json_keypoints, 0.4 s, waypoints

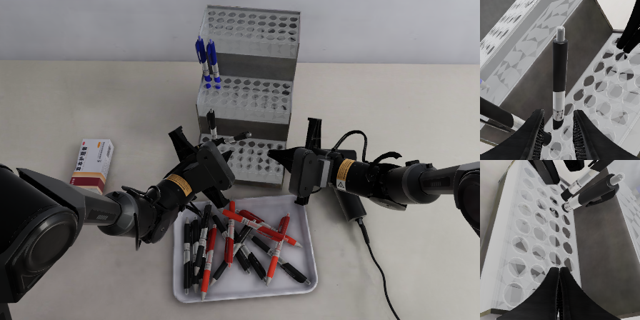R 424 -38 75, 46 80 -38, 74 -11 66, 0. L 414 69 101, 82 -46 -35, -57 -53 -63, 22. Camera 12 5 718, 52 4 -85, 4 -100 -2
{"right": {"points": [368.6, -134.2, 120.8, 416.2, -36.9, 68.1, 431.1, -39.1, 81.3]}, "left": {"points": [316.1, 124.5, 143.1, 402.0, 58.3, 87.6, 426.0, 80.6, 114.1]}}

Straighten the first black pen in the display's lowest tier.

{"right": {"points": [365.5, -134.0, 114.2, 411.3, -37.2, 59.1, 426.4, -39.0, 72.1]}, "left": {"points": [343.6, 108.7, 132.2, 429.1, 42.4, 76.1, 453.5, 65.0, 102.9]}}
